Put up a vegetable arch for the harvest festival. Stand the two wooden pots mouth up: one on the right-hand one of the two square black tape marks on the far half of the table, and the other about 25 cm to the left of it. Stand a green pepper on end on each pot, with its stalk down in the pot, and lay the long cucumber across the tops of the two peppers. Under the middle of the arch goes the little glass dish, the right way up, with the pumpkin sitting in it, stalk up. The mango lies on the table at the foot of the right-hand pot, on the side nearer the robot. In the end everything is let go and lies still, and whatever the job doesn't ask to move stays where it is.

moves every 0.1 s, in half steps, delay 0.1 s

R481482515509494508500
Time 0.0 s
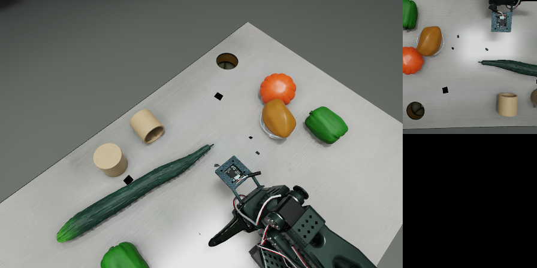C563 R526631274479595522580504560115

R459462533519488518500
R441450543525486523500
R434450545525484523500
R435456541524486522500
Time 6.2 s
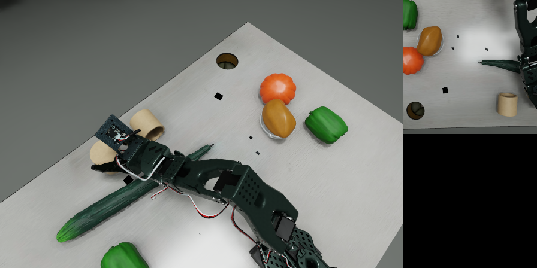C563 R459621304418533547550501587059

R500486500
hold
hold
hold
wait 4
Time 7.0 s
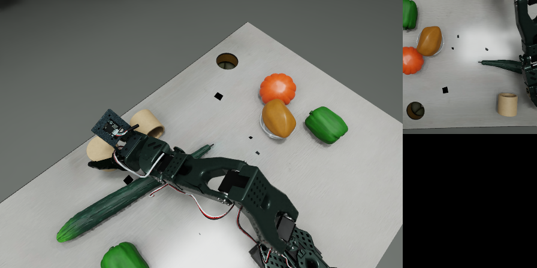C563 R459619304418533547550501587059

hold
hold
R503492508495502493500
R509484517489506485500
R515476514486506479500
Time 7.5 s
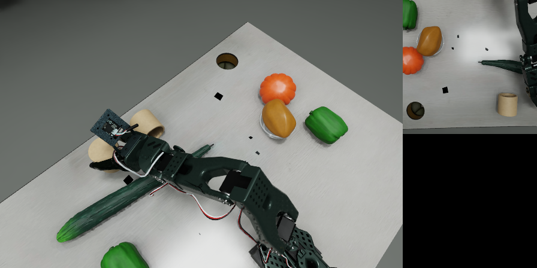C563 R460620304422543545550501586059

R519472512485506478500
R524478506483506477500
R528480502482506475500
R531482499482506475500
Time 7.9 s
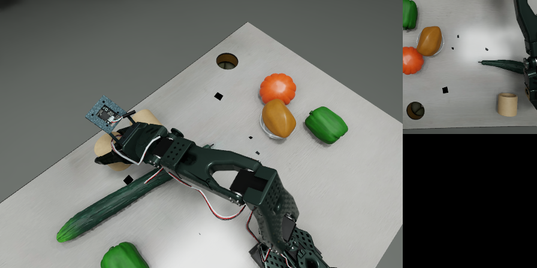C563 R466617304435564540553501585059

R535484497482506475500
R537490496482506475500
R538492494482506475500
R539494490482506475500
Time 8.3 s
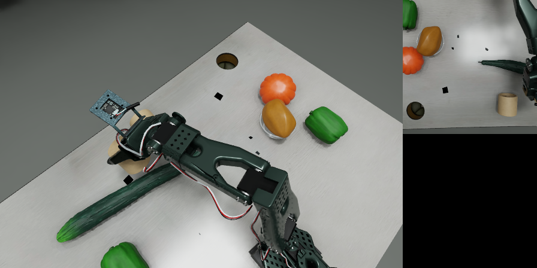C563 R474616302452582531556501583059

R539496490482506475500
R542498490481506474500
R543500488479508473500
R543508486479508473500
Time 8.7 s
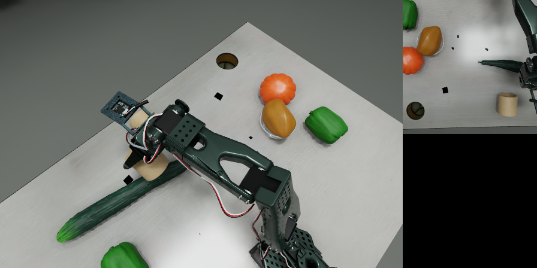C563 R483614298471593520560501580059

R543510483481506474500
R547518481478506471500
R550528478476508470500
R550538475475508468500
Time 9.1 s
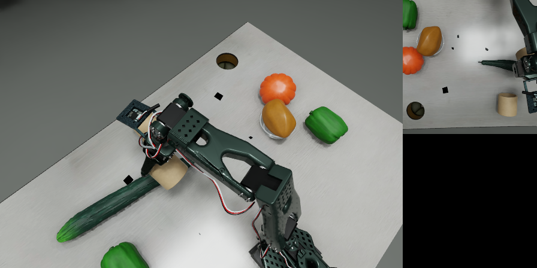C563 R492618294491599506563501578059

R548542474475506466500
R542544479476506470500
R536546482479506473500
R525532488485504481500
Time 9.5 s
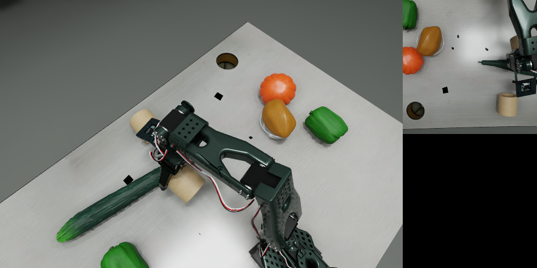C563 R501626289512599491565500576059

R511528497491502489500
R506532500493502490500
R506532500493502490500
R502524504497502494500
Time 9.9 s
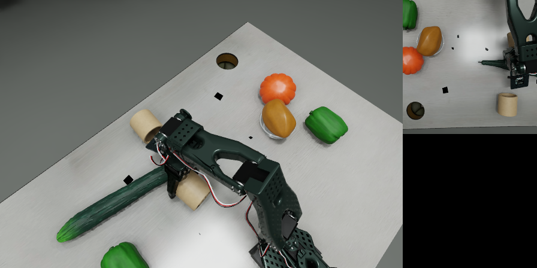C563 R503631287521596483565499576059

R499514504
R500512503499502499500
R500516503
R500518503499502499500
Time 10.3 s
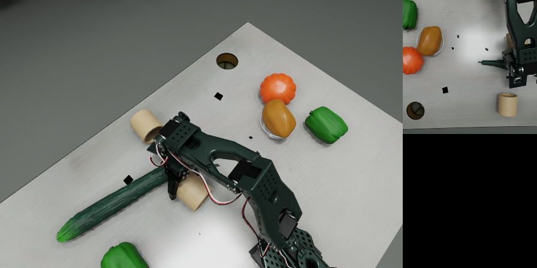C563 R503634288522596482565499576059

R500516503497502497500
R500516503
R500510503
R500506503
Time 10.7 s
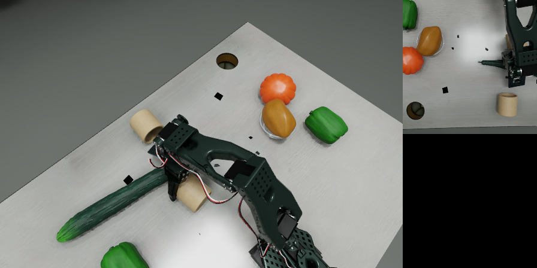C563 R503636288523596482565499576059

R501504501
R501504501
R501504501
R501504501
R501504501
hold
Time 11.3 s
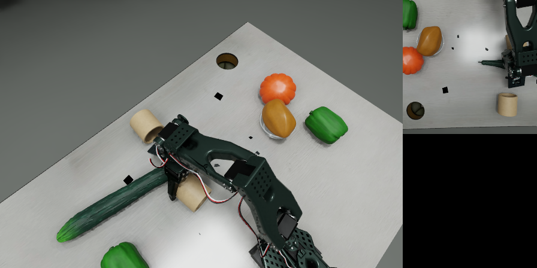C563 R503636288522596482566499575059

hold
hold
R501500501500500500519
R500500500500500500519
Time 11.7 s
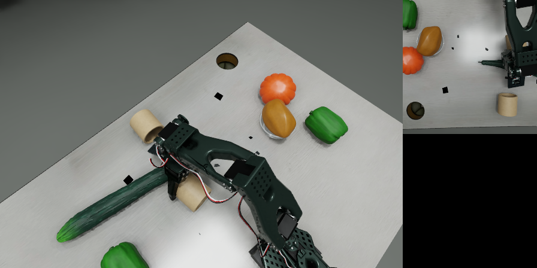C563 R503636288522596482566499575064

R500500500500500500513
hold
hold
hold
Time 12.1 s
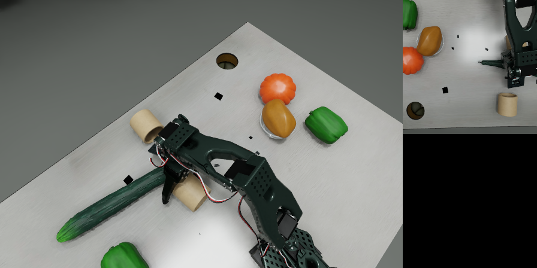C563 R503636288522596482566499575076

hold
R504498504500504500500
R509496508500506500500
R505472510505506507500
R499446507510502512500
R489442515518502522500
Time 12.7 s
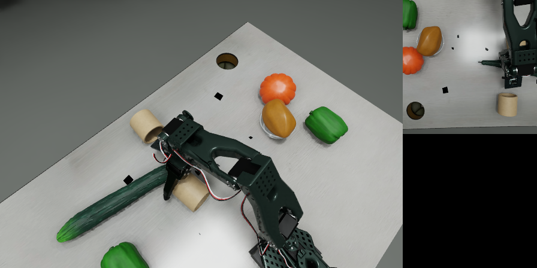C563 R503631290516598486569499573076

R488452516522502526500
R483472525524504527500
R477488531524504527500
R476500535522506526500
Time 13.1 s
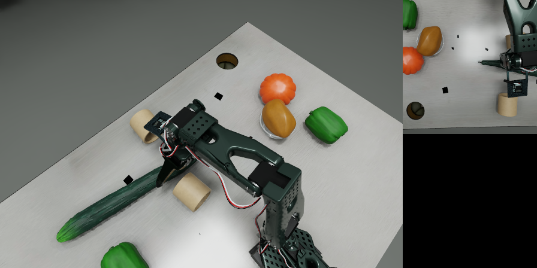C563 R499625295497600502570500571076

R473502538524506525500
R475504539524506525500
R475502539524504525500
R479502538522504523500
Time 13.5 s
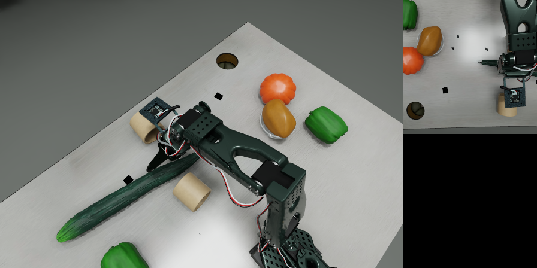C563 R493625304478595521573502569076

R480504536522506523500
R484502535521506522500
R484498535521506522500
R494500519513504512500
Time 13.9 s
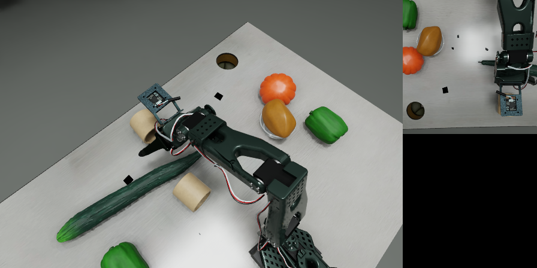C563 R488624312461584539575504566076

R495500514510502509500
R492494520515502514500
R494494521515502514500
R499500510507502507500
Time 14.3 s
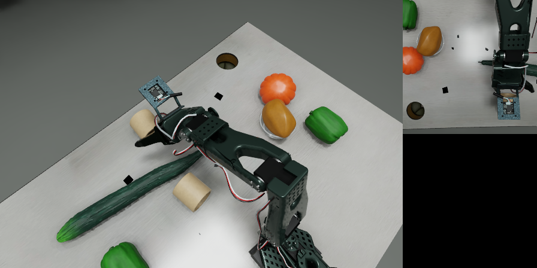C563 R486622316454575548576504565076

R499502507504502504500
R496504510506500505500
R496504513507502507500
R495504512507502507500
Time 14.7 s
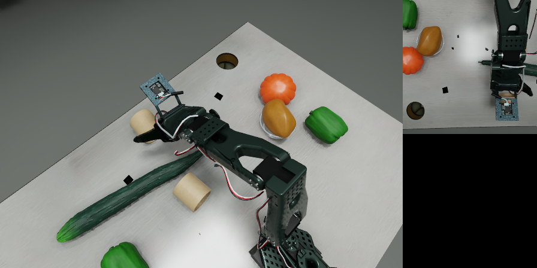C563 R485622319451570552576505564076

R495504512507502507500
R499506507
R501504501
hold
